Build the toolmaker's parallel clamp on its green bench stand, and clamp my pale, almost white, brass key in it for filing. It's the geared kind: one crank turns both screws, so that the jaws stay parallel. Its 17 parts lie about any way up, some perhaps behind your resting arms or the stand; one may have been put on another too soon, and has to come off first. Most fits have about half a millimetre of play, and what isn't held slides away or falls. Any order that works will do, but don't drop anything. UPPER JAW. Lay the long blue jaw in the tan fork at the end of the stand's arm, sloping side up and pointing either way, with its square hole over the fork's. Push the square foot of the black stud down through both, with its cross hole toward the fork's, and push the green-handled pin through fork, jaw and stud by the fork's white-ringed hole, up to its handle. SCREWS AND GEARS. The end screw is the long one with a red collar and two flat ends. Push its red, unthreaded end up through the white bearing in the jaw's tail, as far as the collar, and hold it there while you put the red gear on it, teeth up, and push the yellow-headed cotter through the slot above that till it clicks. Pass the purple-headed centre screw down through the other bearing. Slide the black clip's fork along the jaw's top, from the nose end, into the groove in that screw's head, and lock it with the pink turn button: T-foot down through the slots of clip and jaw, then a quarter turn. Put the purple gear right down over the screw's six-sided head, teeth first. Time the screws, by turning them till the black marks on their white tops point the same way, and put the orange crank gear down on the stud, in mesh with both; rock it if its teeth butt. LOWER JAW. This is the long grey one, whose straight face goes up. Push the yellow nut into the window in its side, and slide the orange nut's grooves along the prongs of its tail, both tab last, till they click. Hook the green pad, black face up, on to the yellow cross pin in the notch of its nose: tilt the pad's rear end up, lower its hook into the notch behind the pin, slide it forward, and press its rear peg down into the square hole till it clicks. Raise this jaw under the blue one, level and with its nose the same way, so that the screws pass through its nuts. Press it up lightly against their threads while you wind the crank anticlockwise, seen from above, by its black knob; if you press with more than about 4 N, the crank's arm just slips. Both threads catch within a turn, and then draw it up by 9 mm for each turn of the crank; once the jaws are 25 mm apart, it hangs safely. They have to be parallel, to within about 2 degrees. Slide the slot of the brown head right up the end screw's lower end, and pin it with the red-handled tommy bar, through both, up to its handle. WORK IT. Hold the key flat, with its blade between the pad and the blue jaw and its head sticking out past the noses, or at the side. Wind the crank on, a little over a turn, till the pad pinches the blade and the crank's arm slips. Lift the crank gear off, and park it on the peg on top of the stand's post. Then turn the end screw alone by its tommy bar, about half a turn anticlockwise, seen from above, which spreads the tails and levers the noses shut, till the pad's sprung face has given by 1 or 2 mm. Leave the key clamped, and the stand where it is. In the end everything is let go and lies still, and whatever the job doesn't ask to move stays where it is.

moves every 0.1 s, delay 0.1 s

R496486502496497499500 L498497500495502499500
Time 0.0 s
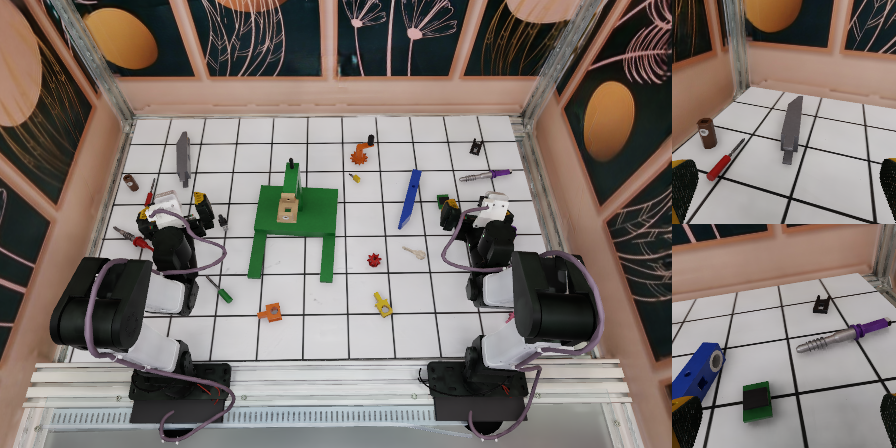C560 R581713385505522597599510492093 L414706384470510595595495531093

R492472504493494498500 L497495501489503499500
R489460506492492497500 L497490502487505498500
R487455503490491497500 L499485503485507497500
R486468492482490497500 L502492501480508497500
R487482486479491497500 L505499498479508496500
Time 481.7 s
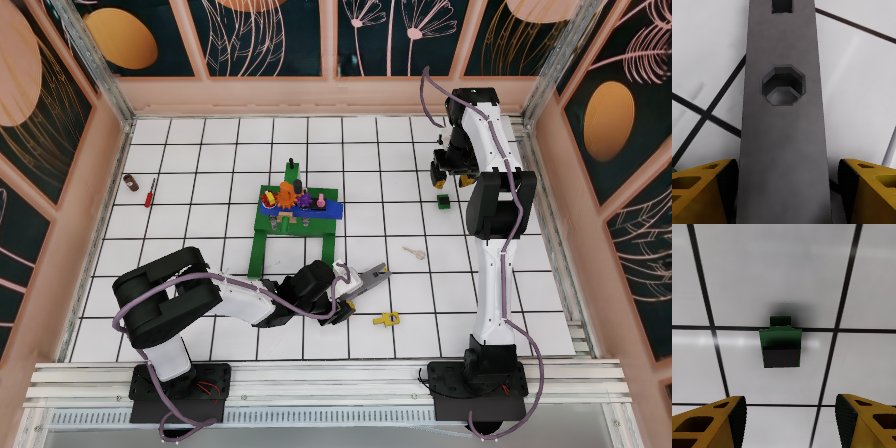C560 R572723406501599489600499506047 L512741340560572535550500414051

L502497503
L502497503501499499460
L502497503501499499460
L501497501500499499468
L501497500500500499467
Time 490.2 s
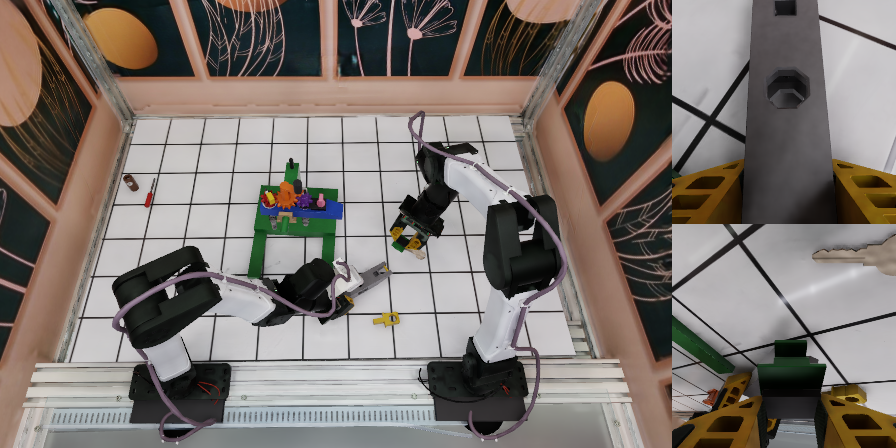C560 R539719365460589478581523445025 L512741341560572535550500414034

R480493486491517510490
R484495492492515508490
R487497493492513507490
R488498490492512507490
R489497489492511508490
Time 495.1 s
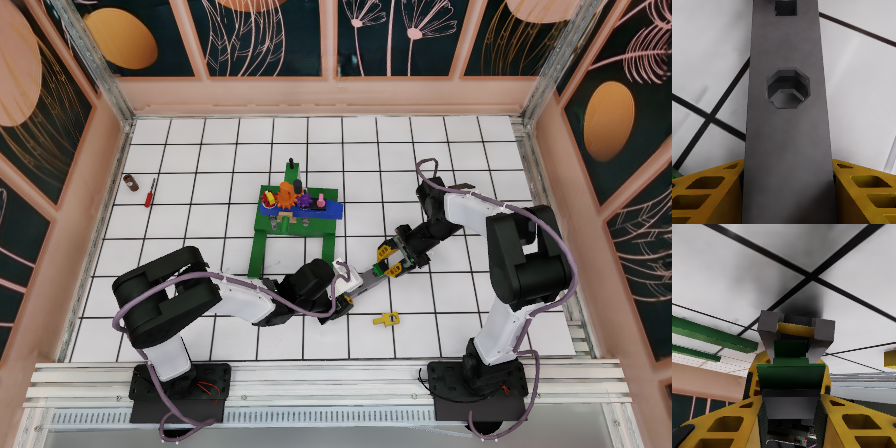C560 R531726354434571475550516415025 L511741341560572535551500414034

R498503500487499489490 L502498501
R499504499488499490490 L502498501
R501507496492499491490 L502498501
R503508495496499492490 L502498501
R503510495496499492490 L502498501
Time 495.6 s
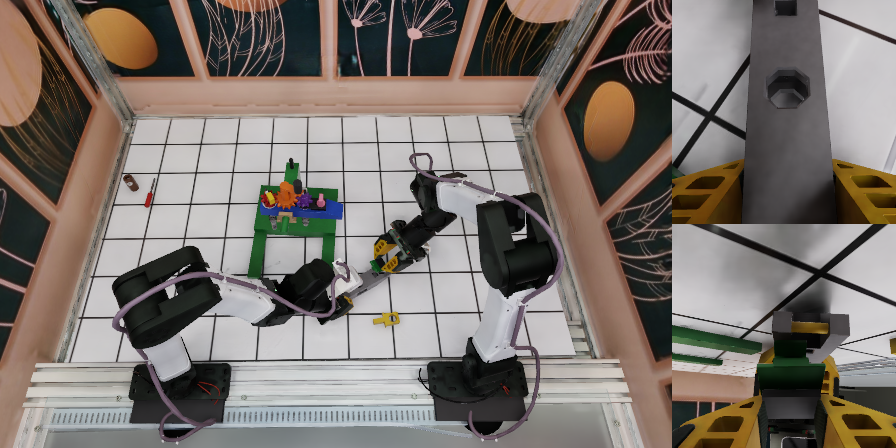C560 R530726356436570469550507413025 L511741341560572535551500414034

R503509495496499492490 L502498501
R503509495496499492490 L502498501
R503509495497499492490 L502498501
R503510495497499492490 L502498501
R503510495497499492490 L502498501
R503509495497499492490 L502498501
R503509495497498493490 L502498501
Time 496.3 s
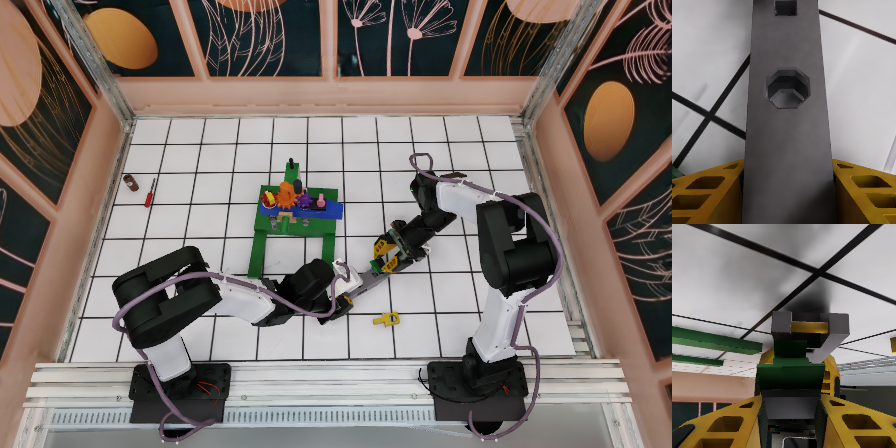C560 R529727356436570469549506413025 L511741341560572535551500414034

R503509495497498493490 L502498501
R503509495498498493490 L502498501
R503509495498498494490 L502499501
R503509495498498494490 L502499501
R503509495498498494490 L502499501
R503509495498498493490 L502499501
R503509495498498493490 L502498501
R503509495498498494490 L502499501
R503509495498498494490 L502499501
R503509495498498494490 L501499501
R503509495498498493490 L501499501
R503509495498498493490 L501499501
R503509495498498494490 L502499501
R503509495498498494490 L502499501
R503509495498498494490 L501499501
R503509495498498493490 L501499501
R503509495498498493490 L502499501
R503509495498498494490
R504510495498498494490 L501499501
R505510495498499494490 L501499501
R506511494498499494490
R506512493498498493490 L501499501
R506513492498498493490 L501499501
R507514492498499494490
R507513492498499494490
R507513491498498494490
R507513492498498493490
R507513492498498493490
R507513492498498493490
R507513492498499494490
R507513492498498494490
R507513492498498493490
R503507496499499497490
R500499501501500500490
R500500497500499494490
R501502492500498488490
R502501494499499490490
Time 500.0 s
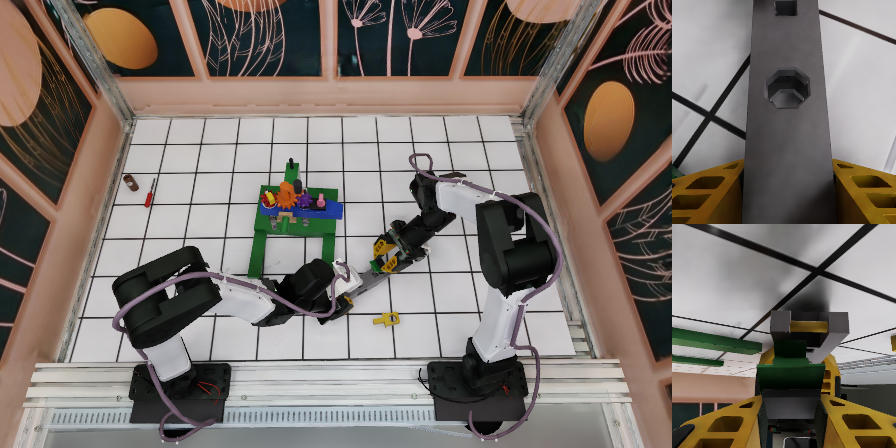C560 R529727356436570468548504413025 L511741341560572535551500414034

R504499496499499493490
R507499499499499494490
R507498499499499494490
R507495499499499494490
R507493498500499495490
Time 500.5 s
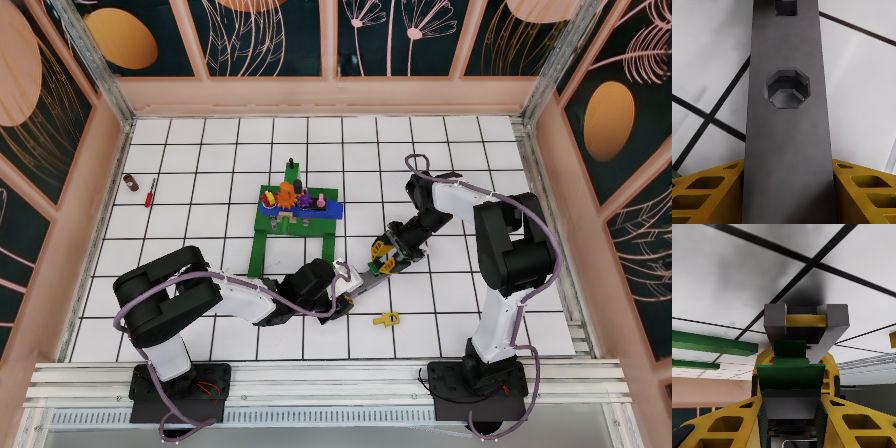C560 R528727355438571467549502413025 L512741341560572535550500414034

R507493498503500497490
R508494497507500499490
R508493496510500501490
R507494497513500503490
R506494500515500504490 L498501500
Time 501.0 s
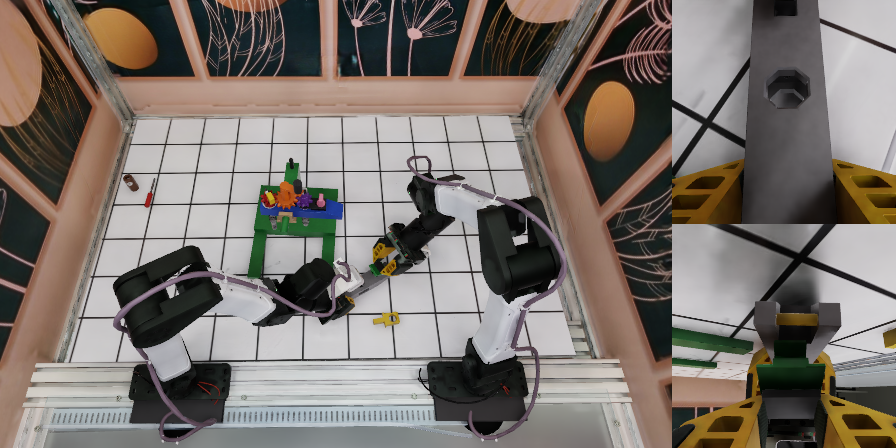C560 R529726353438572469549505413025 L512741341561571534550499413034

R505494502516500506490 L497502499
R503494503512499505490 L496503499
R502493503509499503490 L496502499
R500493503506499502490 L496503499
R500493503505500502490 L496503499
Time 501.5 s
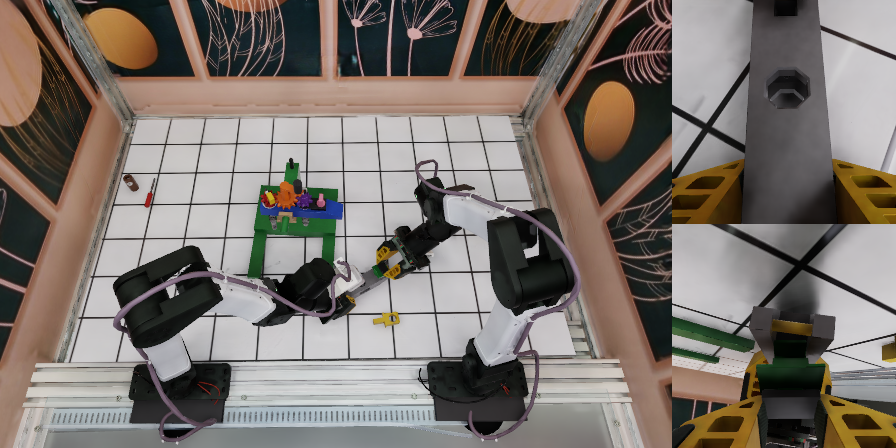C560 R531726353435572476549515414025 L513740341562571534550499413034

R500493503505500502490 L496503499
R500493503505500502490 L496503499
R500493503505500502490 L497503499
R500494503504500501490 L497503499
R500496502 L497503498
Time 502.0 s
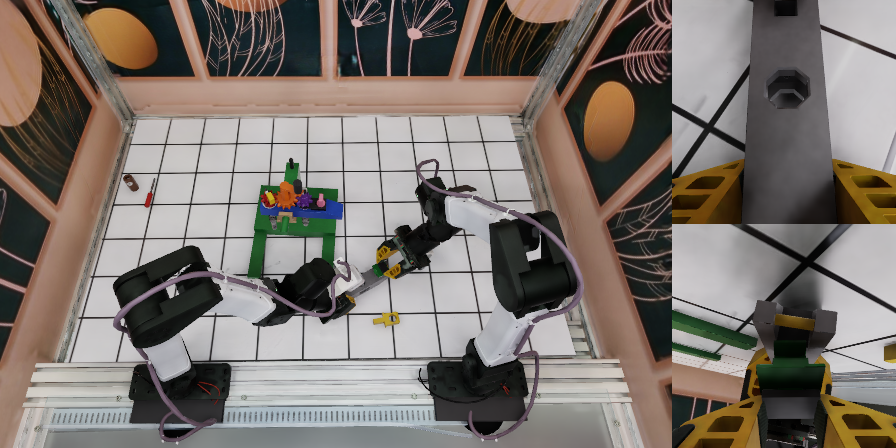C560 R531725353435573478549518415025 L513740341562571535550499413034

L497503498
L497503498
L497503498
L497502498
L497502498
L497502498
L498502498
L498502498
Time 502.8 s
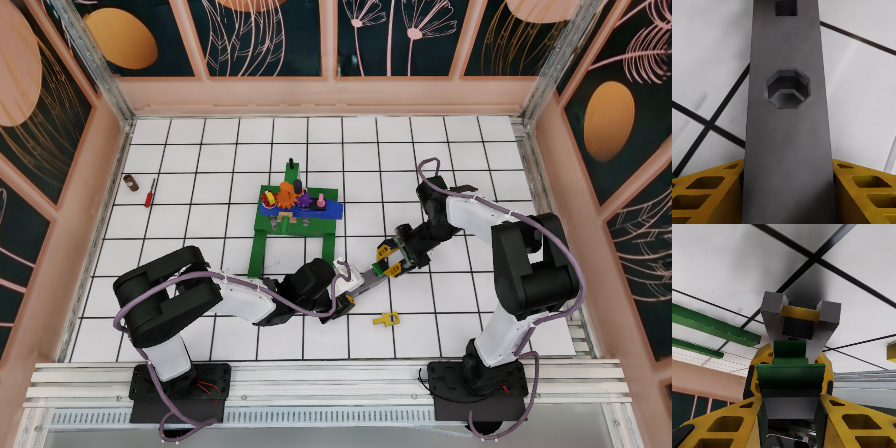C560 R531724353434573479549520415025 L512741341561571535550499414034

L499501499
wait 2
R502500501
R503499502500500501490
R503499501
hold
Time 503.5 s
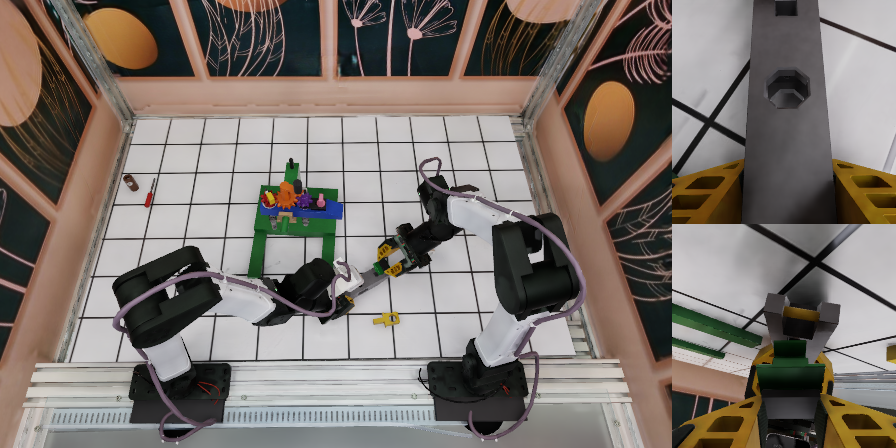C560 R531724354434573480548520415025 L512741341561572535550499414034

hold
R499499498
R499499498
R499499498
hold
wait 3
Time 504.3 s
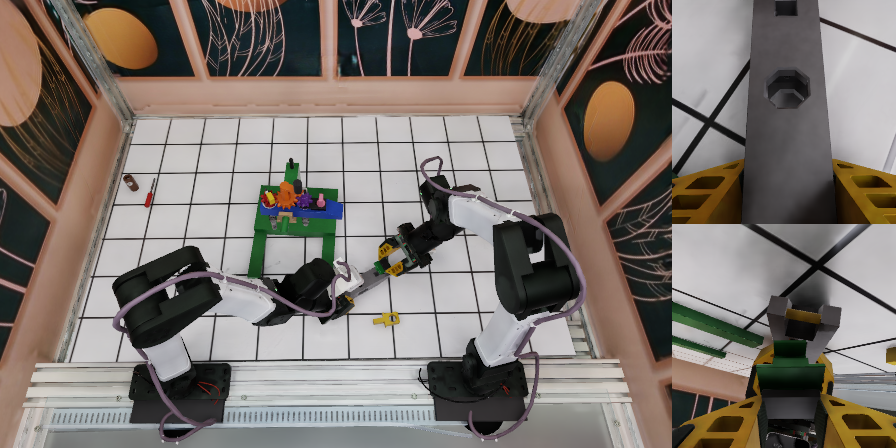C560 R532724354434572481548522415025 L512741341561572535550499414034

hold
hold
hold
hold
hold
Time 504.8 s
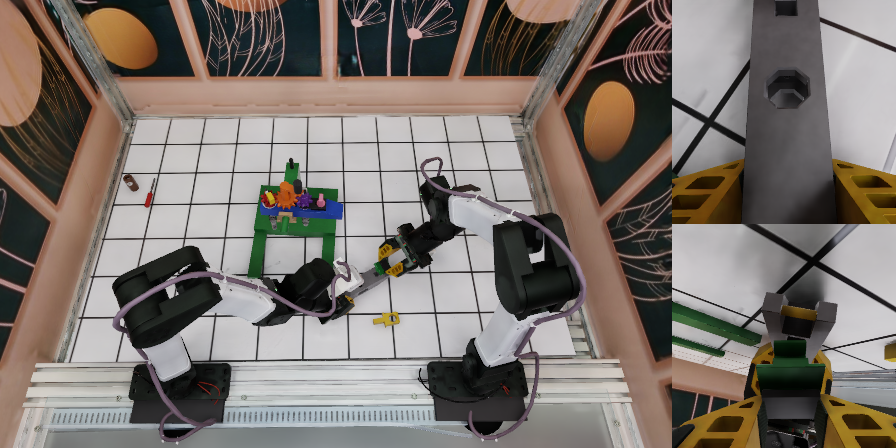C560 R532724354434572480548521415025 L512741341561572535550499414034

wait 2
R499501501
R499502501
R498505502495499497490
R498508503490500494490
R497510502486499491490
R498512497483499488490
R501512493486499489490
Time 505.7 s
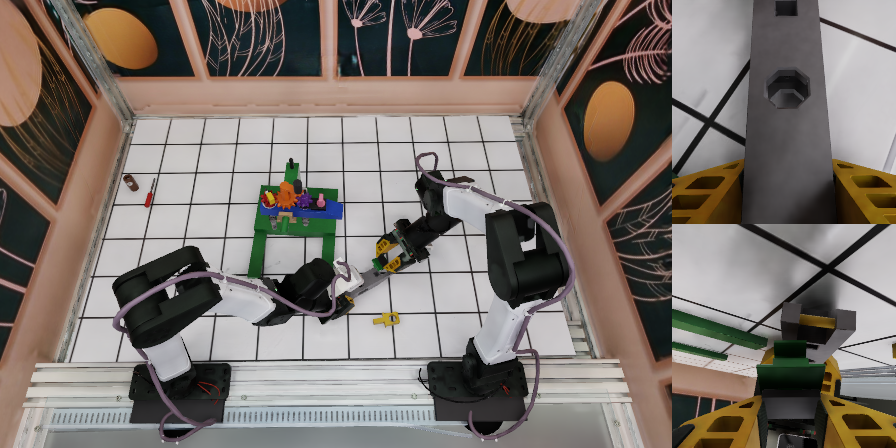C560 R530725357435572474549514414025 L512741341561572535550499414034

R504512492490500491490
R506512490493501492490
R505512492495500493490
R505512493495500493490
R505512493496500494490
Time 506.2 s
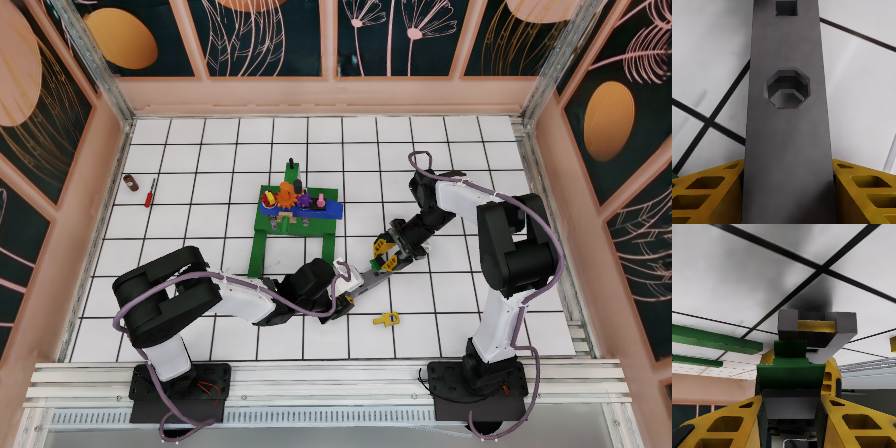C560 R529726357438572469550506413025 L512741341561572535550499414034

R505511493496500494490
R505511493496500494490
R505511493496500494490
R505511493496500494490
R505510494497500494490
R504509494497500495490
R504508494498499495490 L501499501
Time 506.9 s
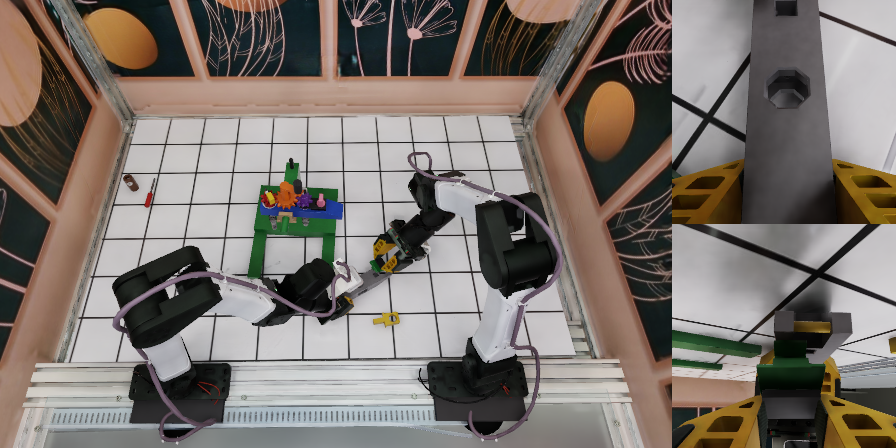C560 R529727356438572468549504413025 L512741341560572534550499414034

R504508494498499496490 L501499501
R504508494498499496490 L501499501
R504508494498499496490 L501499500
R504508495498499496490 L501498500
R504508495498498496490 L501499500
R504508494499498496490
R504507495499498496490
R504507495499498496490
R504507495499498496490
R504508495499499496490
R504508495499499496490
R504508495499498496490 L501499501
R504508495499498496490
R504508495499498496490 L501499501
R504508495499498496490
R504508495499498496490 L501499501
R505508495499499496490 L501499501
R506509495499499496490 L501499500
R507510494499499496490 L501499500
R507511493499499496490
R508511493499499496490
R508512492499499496490
R508512492499499496490
R508512492499499496490
R508512492499499496490
R508512492499499496490
R508512492499499496490
R508512492499499496490
R508512492499499496490
R508512492499499496490
R508512492499499496490
R508512492499499496490
R508512492499499496490
R508512493499499496490
R508512493499499496490
R508512493499499496490
R508512493499499496490
R508512493499499496490
R508512493499499496490
R508512493499499496490
R504506497500500498490
R500499501501500500490
R501500497501500496490
R503500493501499492490
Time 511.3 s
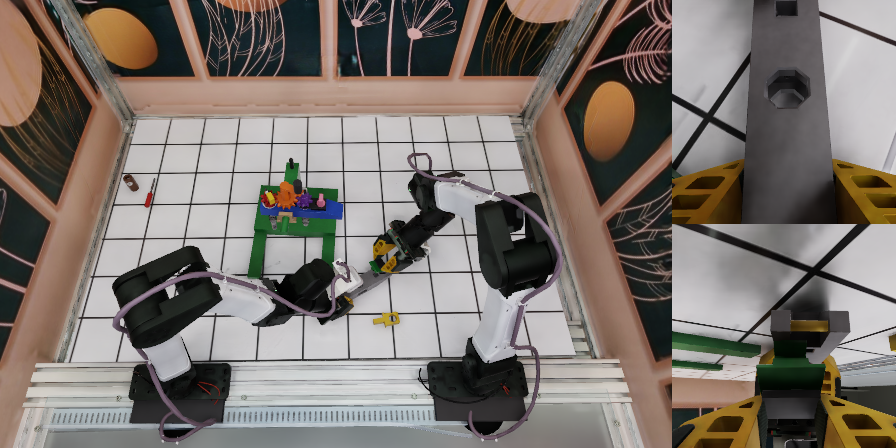C560 R529727356438571468548503412025 L512741340560572534550499413034

R504499494500499494490
R506499496499499497490
R507498498
R506497498
R505494499
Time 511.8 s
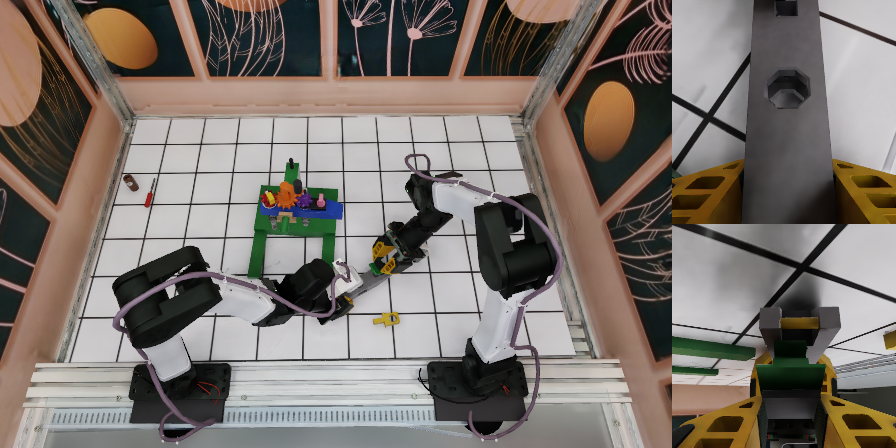C560 R529727355440573466549500413025 L512741340560572534550499413034

R504491500
R505491501505500502490
R504490502508500505490
R504490501512500507490 L498502500
R503490501515500509490 L498502500
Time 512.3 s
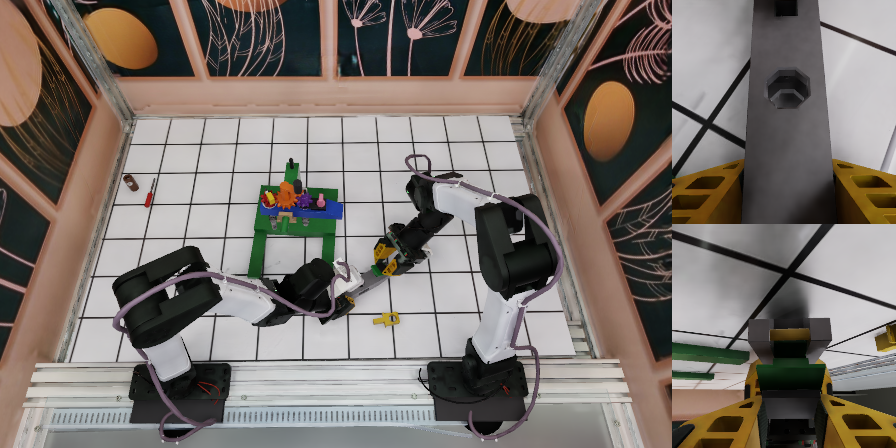C560 R530727353442574466549499413025 L512741340562571534550499413034

R503490502516500510490 L498502501
R502489504516500511490 L497502502
R501489505513500510490 L496502503
R499489505510500508490 L496502503
R499489505507500507490 L496502503
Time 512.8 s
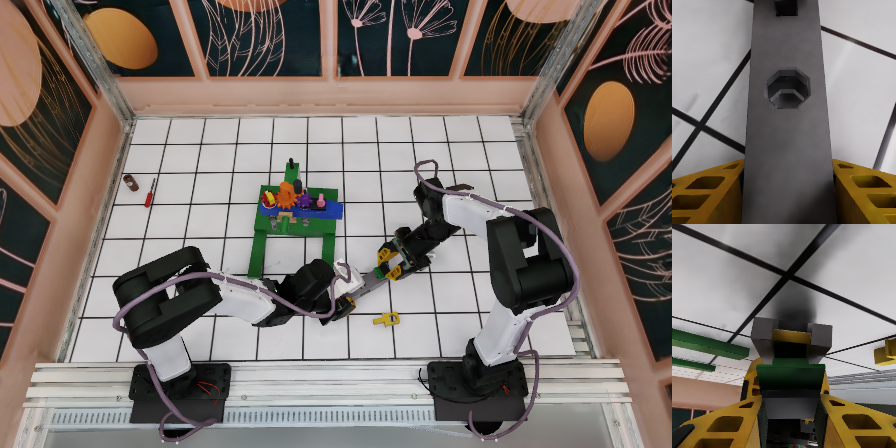C560 R532727352438575475549512414025 L513740340562571533549498413034

R499489505507500507490 L496502503
R499489505506500506490 L497502502
R499489505506500506490 L497502502
R499490504505500505490 L497502501
R498491503504500505490 L497503500
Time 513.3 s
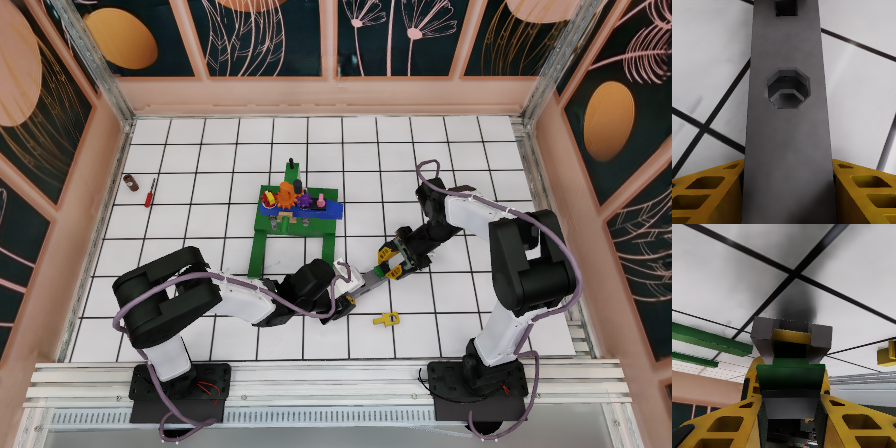C560 R532726353436574477549515414025 L513740340562570535549499413034

R498494502503500504490 L496505499
R497496502502500503490 L496506498499500503490
R497496501 L496507498499500503490
R497497501 L496506498498500503490
R497497500 L496506497498500503490
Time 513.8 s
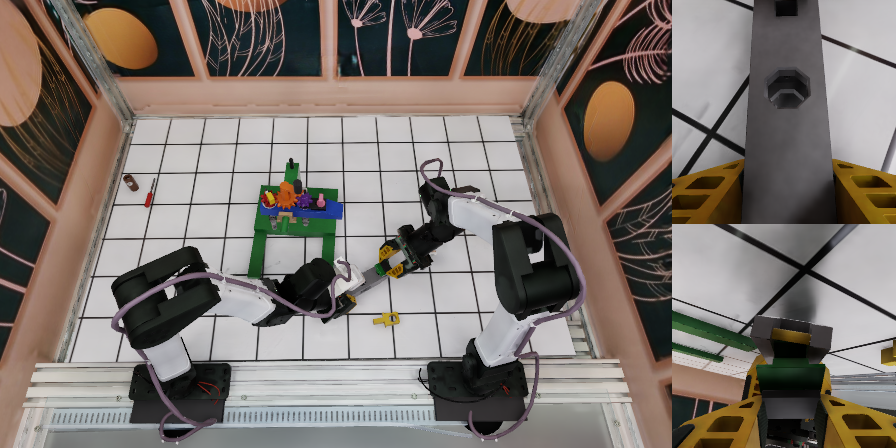C560 R532725353435573480548519414025 L513739341562569536550500413034

R497497500 L496507497498500502490
R498497500 L496506497498500502490
R498497500 L496506497498500502490
R498497500 L496506497
R498497500 L496506497
R498497500 L496506497
R498497500 L496506497
R498497500 L497506497
R498497500 L497506497
R498497500 L497505497
R498498500 L497505497
R499498500 L498504498
R502503500 L503499499
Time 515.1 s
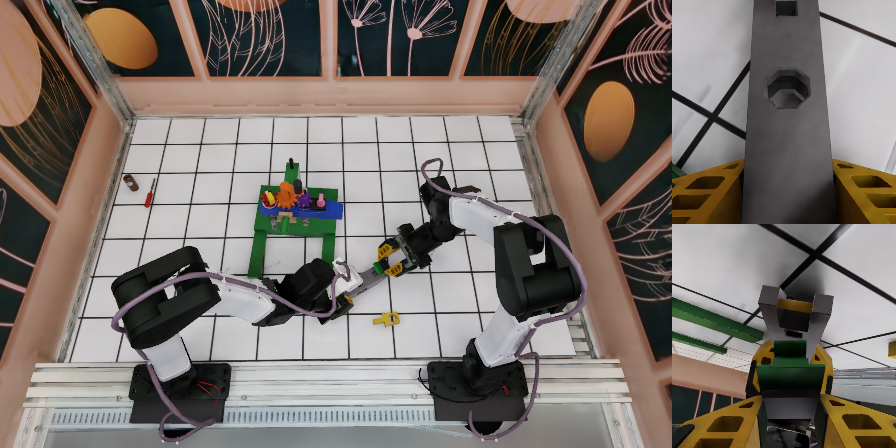C560 R531722354431570481547522414025 L511741341559572535552500414034

R505509500499500495490 L505497499501502498490
R506510500499500494490 L505497499
R506510500499500494490 L505497499
R505513500499498494490 L505497499
R504515500498497494490 L504497499
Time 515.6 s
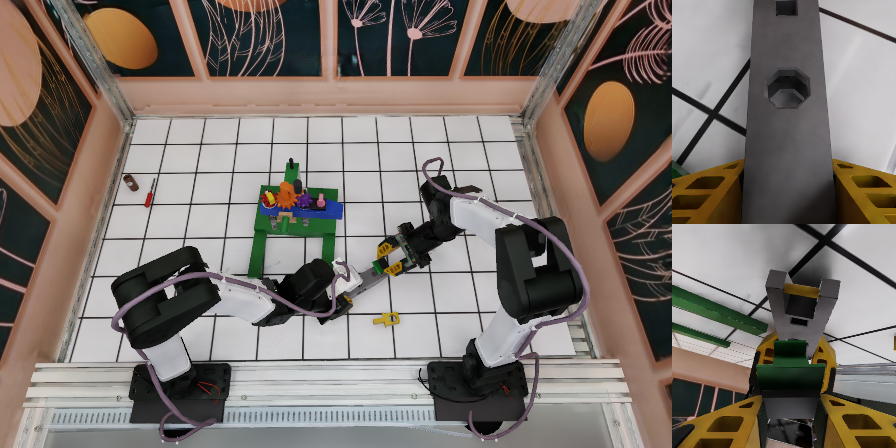C560 R531722354431570481547523415025 L511741341559573535552500414034

R502516500498496494490 L504497499
R501514501499496495490 L504497500
R500508503501496496490 L504497500
R499505503501496497490 L504497500
R499503504502497498490 L504497500
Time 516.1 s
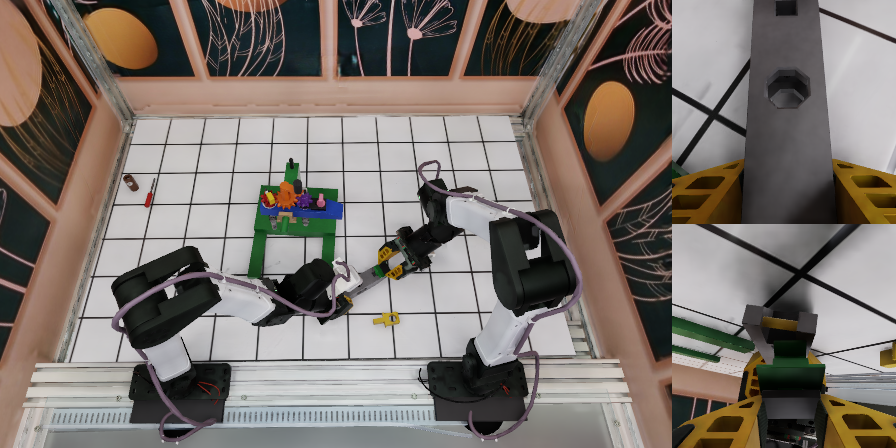C560 R532726353434572478549518415025 L511741341559572535552500414034

R499503503501497498490 L503497500
R499503502501497498490 L503497500
R499503502501497498490 L503498500
R499503501 L503498500
R500503501 L502498500
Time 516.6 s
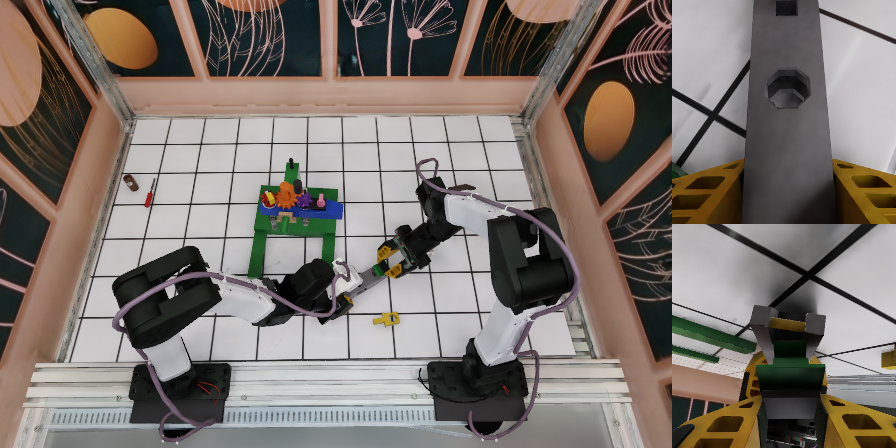C560 R531726354435573477550518416025 L511741341559572535552500414034

R501503500 L502498500
R501502500 L502497500
R501502500 L502498500
R501502501 L502498500
R501502501 L502498500
R500502501 L502498500
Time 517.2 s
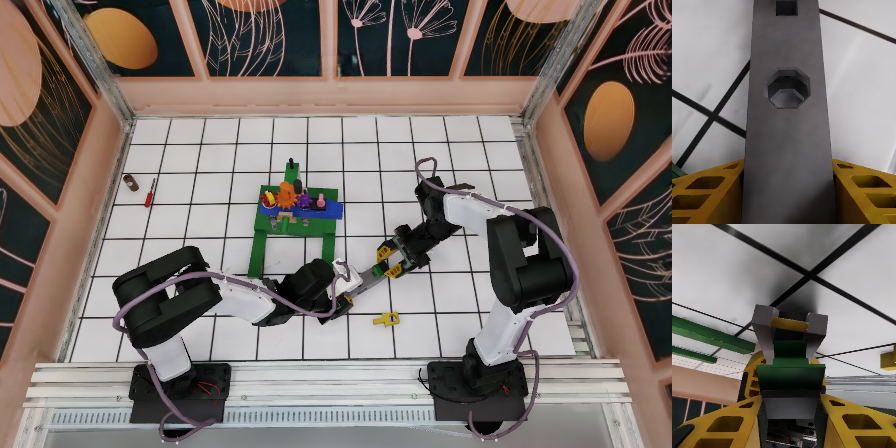C560 R531726354436573476551518416025 L511741341559572536551500414034

L502498500
L502498500
L502498501
L502498501
L502498500
L502498500
L502498500
L502498501
L502498500
L502498500
L502498500
R500498502501501501490 L501498501
R501496504501502502490 L501498501
R501496504501502502490 L502498500
R501496504501502502490 L502498500
R501496504501502502490 L502498500
R501496504501502502490 L501498501
R501496504501502502490 L502498500
R501496504502502502490 L501498500
R500496503 L502498500
R500496503 L501498500
R500497503 L501498500
R500497502
R499497501 L498500502
R499497501 L498500502
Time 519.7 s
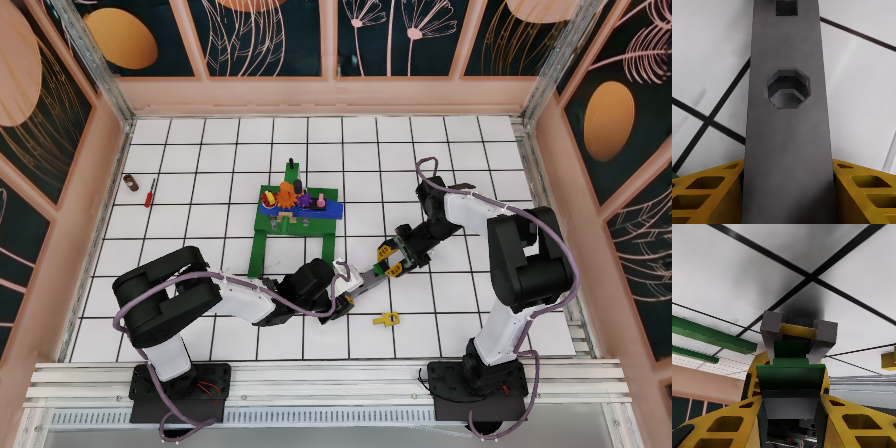C560 R531726354435573477551518416025 L512741341561571534550499414034

R499497500 L498500502
R499498499 L498501501
R499499498 L498501501
R499500497 L498501501
R499499497 L498501501
